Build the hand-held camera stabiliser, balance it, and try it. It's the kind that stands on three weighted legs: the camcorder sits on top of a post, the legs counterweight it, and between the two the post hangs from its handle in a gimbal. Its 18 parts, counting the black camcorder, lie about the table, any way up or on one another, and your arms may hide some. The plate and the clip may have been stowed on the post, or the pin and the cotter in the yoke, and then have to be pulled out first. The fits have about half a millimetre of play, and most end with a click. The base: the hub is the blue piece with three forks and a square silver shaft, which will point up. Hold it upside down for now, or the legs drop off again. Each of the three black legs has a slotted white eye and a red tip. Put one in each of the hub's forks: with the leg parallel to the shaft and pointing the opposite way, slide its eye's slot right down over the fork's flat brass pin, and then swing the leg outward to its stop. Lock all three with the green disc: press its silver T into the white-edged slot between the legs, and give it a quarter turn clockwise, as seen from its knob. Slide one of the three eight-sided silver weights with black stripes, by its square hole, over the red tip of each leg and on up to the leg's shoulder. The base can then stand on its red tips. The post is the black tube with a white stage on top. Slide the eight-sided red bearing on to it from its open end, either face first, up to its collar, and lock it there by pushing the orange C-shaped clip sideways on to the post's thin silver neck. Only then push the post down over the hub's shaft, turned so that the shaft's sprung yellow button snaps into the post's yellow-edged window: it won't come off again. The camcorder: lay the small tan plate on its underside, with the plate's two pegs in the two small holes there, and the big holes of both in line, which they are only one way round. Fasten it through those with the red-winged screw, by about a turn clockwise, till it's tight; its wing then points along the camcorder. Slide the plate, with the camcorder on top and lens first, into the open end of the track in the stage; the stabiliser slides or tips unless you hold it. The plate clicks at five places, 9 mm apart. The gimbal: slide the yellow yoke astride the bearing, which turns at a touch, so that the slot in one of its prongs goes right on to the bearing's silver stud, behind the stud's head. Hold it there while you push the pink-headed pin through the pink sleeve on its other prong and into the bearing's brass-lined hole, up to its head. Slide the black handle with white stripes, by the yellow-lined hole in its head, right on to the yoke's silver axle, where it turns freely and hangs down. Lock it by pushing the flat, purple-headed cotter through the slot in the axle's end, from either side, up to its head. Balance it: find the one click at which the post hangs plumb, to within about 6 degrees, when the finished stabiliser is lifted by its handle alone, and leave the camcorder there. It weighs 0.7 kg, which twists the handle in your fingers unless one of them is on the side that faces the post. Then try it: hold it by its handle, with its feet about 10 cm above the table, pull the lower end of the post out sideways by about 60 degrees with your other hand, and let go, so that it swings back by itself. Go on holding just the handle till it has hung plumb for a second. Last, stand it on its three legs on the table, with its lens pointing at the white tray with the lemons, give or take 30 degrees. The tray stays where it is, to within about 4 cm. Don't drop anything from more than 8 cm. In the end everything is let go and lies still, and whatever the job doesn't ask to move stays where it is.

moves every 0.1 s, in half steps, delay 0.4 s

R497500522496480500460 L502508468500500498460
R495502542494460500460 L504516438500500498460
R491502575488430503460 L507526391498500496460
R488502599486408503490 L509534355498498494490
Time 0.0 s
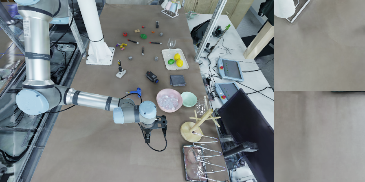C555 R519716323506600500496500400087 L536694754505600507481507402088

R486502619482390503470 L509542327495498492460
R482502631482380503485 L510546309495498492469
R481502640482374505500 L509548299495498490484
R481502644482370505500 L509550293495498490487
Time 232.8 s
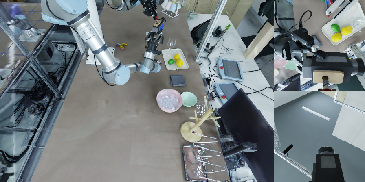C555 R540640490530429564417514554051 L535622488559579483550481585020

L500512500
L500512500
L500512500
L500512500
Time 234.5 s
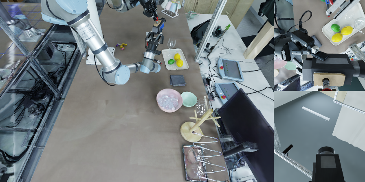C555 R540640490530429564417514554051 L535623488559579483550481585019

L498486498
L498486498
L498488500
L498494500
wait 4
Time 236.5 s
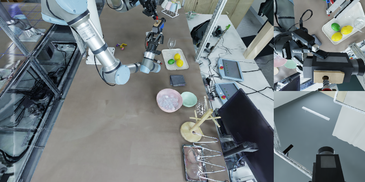C555 R540640490530429564417514554051 L535622488560578483549482585020

L502512502
L502512502
L502512502
L502512502
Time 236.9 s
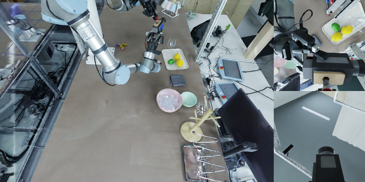C555 R540640490530429564417514554051 L535622488560578482549482585020

L502512500
L502514502
L502514502
L502514502
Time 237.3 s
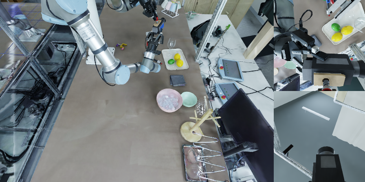C555 R540640490530429564417514554051 L535623488560578482549482585019

L502512502
L504512502
L502510500
L502510500
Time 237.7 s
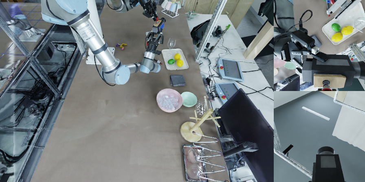C555 R540640490530429564417514554051 L536624488560578482549482585020

L502510500
L502510500
L502510502
L502508502
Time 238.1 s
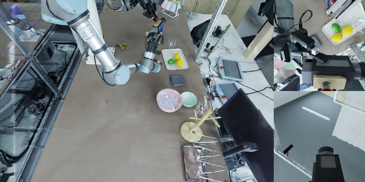C555 R540640490530429564417514554051 L536625488560578482549482585019

L502508502
L502506500
hold
hold
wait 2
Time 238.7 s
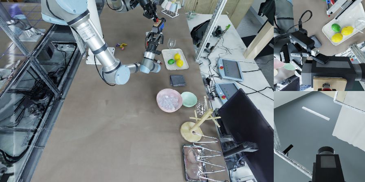C555 R540640490530429564417514554051 L536626488560578483549482585019

hold
L500500502500500502514
L500500502500500502513
L500500502500500502513
L500500502500500500513
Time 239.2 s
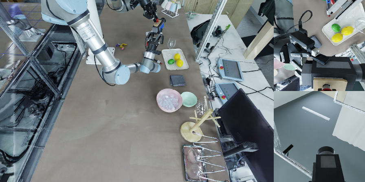C555 R540640490530429564417514554051 L536626488560578483549482585019

L500500500500500500513
hold
hold
hold
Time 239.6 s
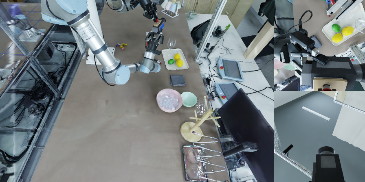C555 R540640490530429564417514554051 L536626488559579483549482585032

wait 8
L500502500509498515500
L502504498520496531500
L504506500529492546500
L506506500536492554500
L504502502538490560500
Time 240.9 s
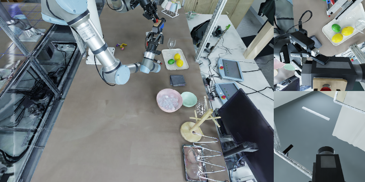C555 R540640490530429564417514554051 L536626488559579483549482585033

L504500502540490562500
L502498502529492548500
L500496502520494533500
L500496504511496519500
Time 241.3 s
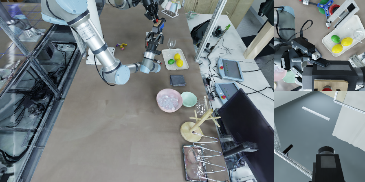C555 R540640490530429564417514554051 L537627488543590495551481584033

L500498502507498510500
hold
hold
hold
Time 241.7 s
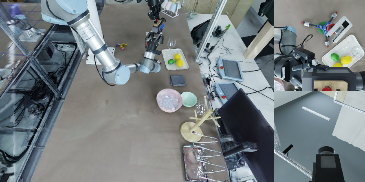C555 R540640490530429564417514554051 L537627488526596507552480583033

hold
hold
hold
L500500500498500498467
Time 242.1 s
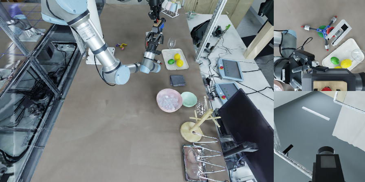C555 R540640490530429564417514554051 L537627488523597508552480583033

L500500500498500498467
L500500500498500498467
L500504502
L500506502500500500475
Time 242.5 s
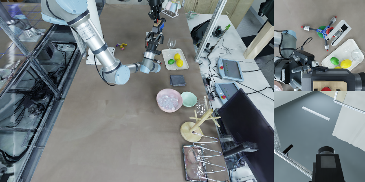C555 R540640490530429564417514554051 L537627488523597509552480583033

L500504502502500502481
L500504502502500502481
L500504500502500502480
L500504500
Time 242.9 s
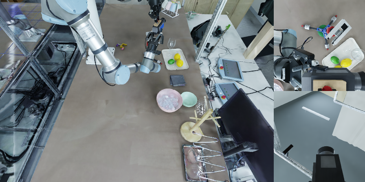C555 R540640490530429564417514554051 L537626488524597507552481583020

hold
hold
hold
hold
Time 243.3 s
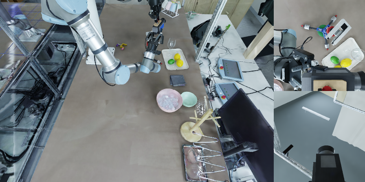C555 R540640490530429564417514554051 L537627488524597508552480583020

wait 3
L498502500506522504490
L498502500512546505490
L498500500523590509490
L498500500531624510490
L498500500539652514490
L498500500543668515490
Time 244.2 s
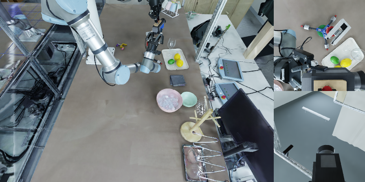C555 R540640490530429564417514554051 L537627488524597508555480581020

L498500500545678515490
L498500500545684515490
L498500498547688517490
L500500498547694517490
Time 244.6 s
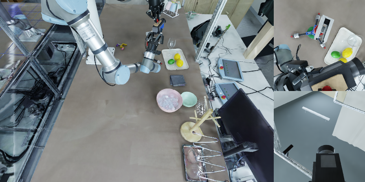C555 R540640490530429564417514554051 L537627488524597508588475539020

L500500498549698517490
L500500498551704517490
L500500498551708519490
L500500498553714519490
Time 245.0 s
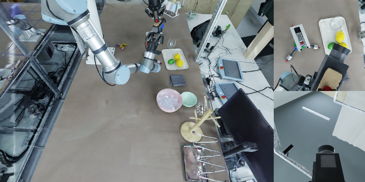C555 R540640490530429564417514554051 L537627488524597508593479470020

L500500498555720518490
L500500498555724518490
L500500498557730518490
L500498498557734520490
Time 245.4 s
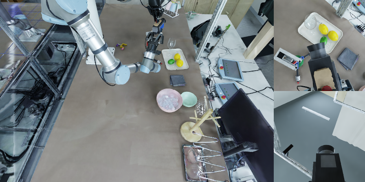C555 R540640490530429564417514554051 L537627488524597508553494415020

L500498498559740520490
L500500498559744520490
L500500498562750522490
L500502498564754522490
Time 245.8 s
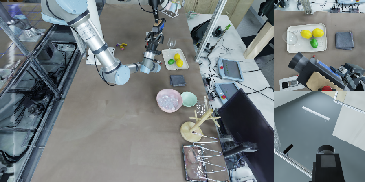C555 R540640490530429564417514554051 L537627488524597508487512402020

L502502498564760522490
L502504498566764522490
L502504498568770522490
L502506498568774524490
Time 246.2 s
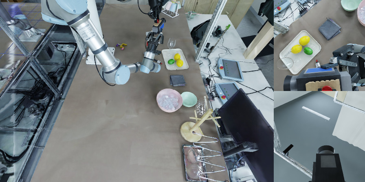C555 R540640490530429564417514554051 L537628488524597508427524436020

L502506498570780524490
L500508498572784523490
L500508498572790523490
L500508498574794525490
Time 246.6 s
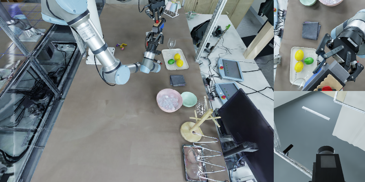C555 R540640490530429564417514554051 L537628488524597508403524501020

L500508498572786523490
L500508498570778524490
L500506498566760522490
L498506498561744520490
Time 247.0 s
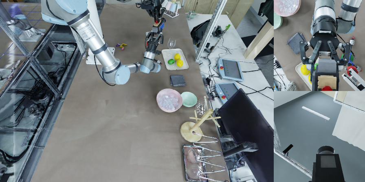C555 R540640490529429564417514554051 L537628488524597508426513566020

L498506500555720518490
L498504500549696517490
L498504500543670515490
L498504500537644514490
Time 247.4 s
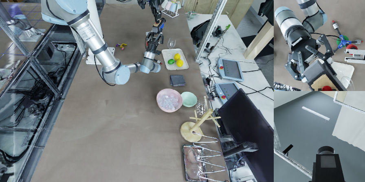C555 R540640490530429564417514554051 L538628488524597508477498597020

L496502500527606510490
L496502500518568507490
L498502500510536503490
L498502500506518502490
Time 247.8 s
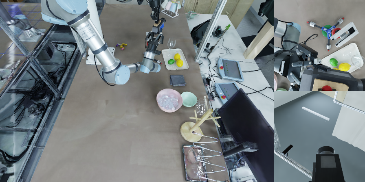C555 R540640491530429564417515554051 L538629488524597508551481584020

L500500500500500500490
L500500500500500500490
hold
hold
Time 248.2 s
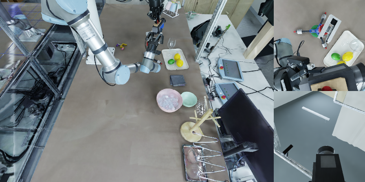C555 R540640491530429564417514554051 L538629488524597508572477565020

hold
hold
hold
hold
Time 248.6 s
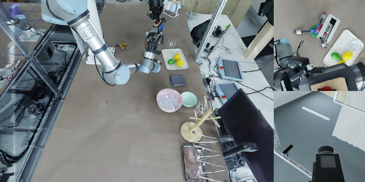C555 R540640491530429564417514554051 L538629488525597508572477565020

L500500500500500500514
L500500500500500500512
L500500500500500500512
L498500500500500502512
L498500500500500502512
hold
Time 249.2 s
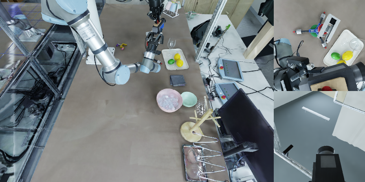C555 R540640490530429564417514554051 L538629488525597507572477565020

hold
hold
hold
hold
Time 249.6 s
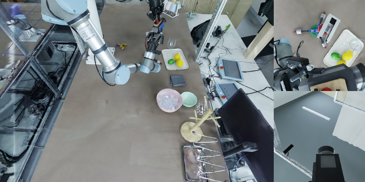C555 R540640490530429564417514554051 L538629488524597507572477565032

L502496500
hold
hold
hold
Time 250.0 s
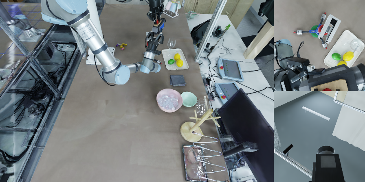C555 R540640490530429564417514554051 L538629488524597508572477565032

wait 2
L494478498
L488456497
L482432503498496498513
L477416510496494498513
L478422531490486495513
L477432552484480493513
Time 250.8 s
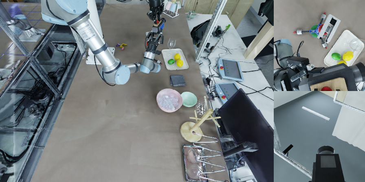C555 R540640490530429564417514554051 L538628488524597507572477565032

R500504502487508487490 L483466579473468492507
R498508502474518474490 L491502605463458490500
R498514502455530455490 L496546629451446491500
R498520502442540440490 L501578646441436492500
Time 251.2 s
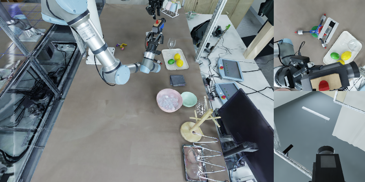C555 R540640490530429564417514554051 L535618490525597505570478568045

R498524502431544426490 L504602658432426496500
R498526502424546417490 L505618666424420499500
R498530500422544409490 L501622666416416507500
R498530500422542405490 L499624664409412512500
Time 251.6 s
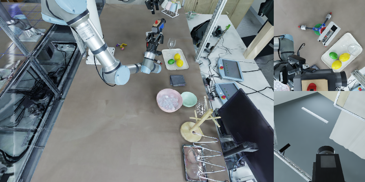C555 R540641491527434570425531558051 L534619502529595495555488583045

R496532500421536401490 L494618655403412522500
R496532500423530399490 L489612645400414529500
R496534500423524397490 L486606627398418539500
R496534498423518395490 L483602613397420545500
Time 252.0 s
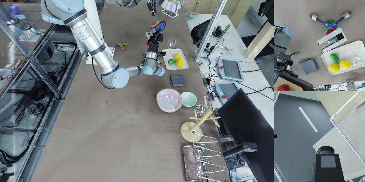C555 R540645491521450584454571554051 L535634521535590475524517596045

R496534498425510393490 L482600595397426555500
R496534496425504393490 L481600579396430561500
R496536496427496390490 L478600562396436569500
R496536496427488390490 L477604548399442575500
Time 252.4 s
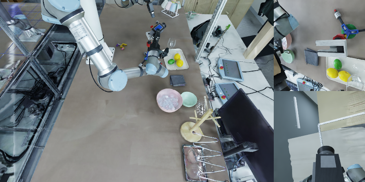C555 R539648492516469594491594533051 L535646536538581455491552585045

R496536496431478390490 L478604531399448581500
R496536496431472392490 L477604518401454585500
R496536496435460394490 L476604502402462591500
R496536496437452396490 L475604488404468594500
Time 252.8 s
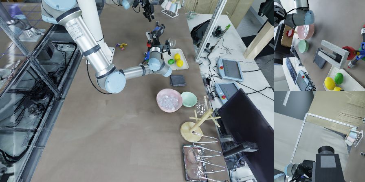C555 R538653492510497599541591498051 L533659546538562431450576542045

R494536494441442400490 L474602472406476598500
R494536494446434401490 L473602460410482600500
R494534494454428411490 L474590446420490593500
R494532494461424418490 L474580438429496587500
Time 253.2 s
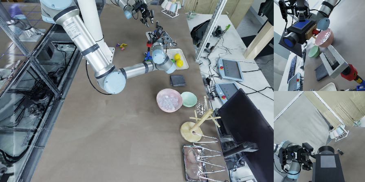C555 R538658492502524597577561483051 L531671547534542416421562499045

R492526501470432434490 L481558451450500563500
R494524504479440447490 L486538465467500542500
R491522521486456465490 L491522481481500523500
R488520535493470478490 L493514490491500513500
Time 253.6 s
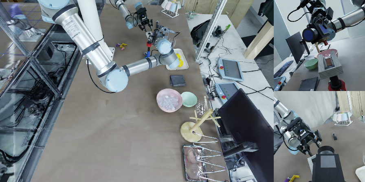C555 R537663492491546588597522498051 L529682541528521406405522477045

R489518543495484488490 L496508496496500506500
R485518549498490494490 L496506498
R488512539 L498504500
R494508526
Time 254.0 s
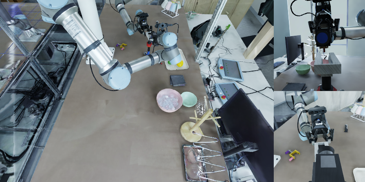C555 R536666493482557580598503520051 L527686537525512404403502475045

R495504516
R499502508
R498500504
hold
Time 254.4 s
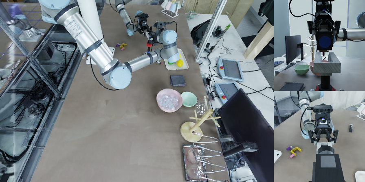C555 R535668498480558579597501524051 L527687537524512404403500475045

hold
hold
hold
L507502478
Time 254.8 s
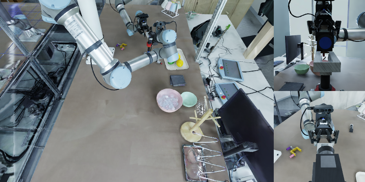C555 R534668499480558579597500524051 L527687537524512404403500475045

L511504453
L518508433498502498500
L519510421
L517510423
L515508429
L514508437
L512506443
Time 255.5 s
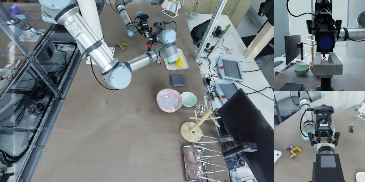C555 R534668499480558579597500524051 L528688532524512404403501476045

L509506457
L506504472
L503502482
L501502490
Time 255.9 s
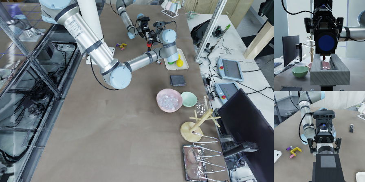C555 R534668499480558579597500524051 L530689523524511404403501476045

L500500494
hold
hold
hold
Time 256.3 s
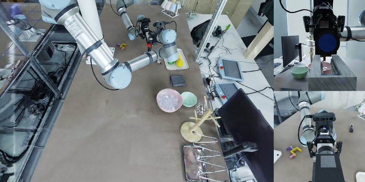C555 R534668499480558579597501524051 L531689520524511404403501476045

hold
hold
L500500502500500500460
L500500502500500500460
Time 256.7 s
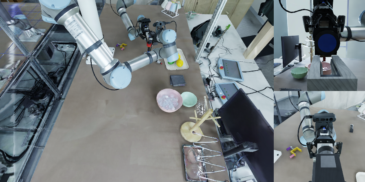C555 R534668499480558579597500524051 L531689520524511404403501476045

L500500502500500500460
hold
L500500502500500500462
L500500500500500500477
L500500500500500500478
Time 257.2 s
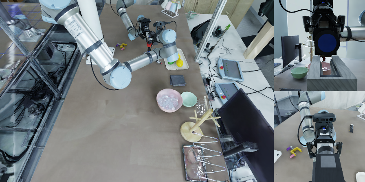C555 R534668499480558579597500524051 L531689520524511403403501476038

L500500500500500500478
L500500500500500500478
hold
hold
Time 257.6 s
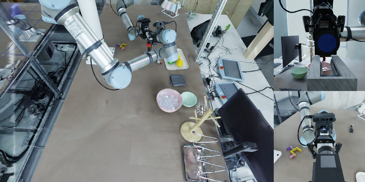C555 R534668499480558579597500524051 L531689520524511403403501476022

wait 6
R500500504
R499500508
R497498512
R495498518
R493498520
R493498522
R493498520
R495498518
R495500518
R495500516
